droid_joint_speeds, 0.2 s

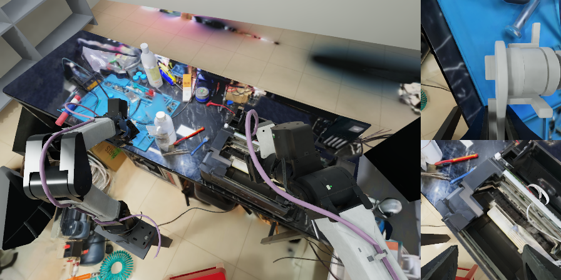R joints 44 95 99 -55 -1 -1, 311 -7 283, 44 45 -78, 71 -71 -1, 53. L joints 29 94 51 -25 -11 -37, 288 508 46, 22 35 -91, 92 -38 8, 11. Camera 48 8 783, 45 21 -87, 43 -90 0

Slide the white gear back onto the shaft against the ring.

[0.00, 0.00, 0.00, 0.00, 0.00, 0.00, 0.40, -0.03, 0.11, -0.02, 0.13, -0.02, -0.04, 1.00]
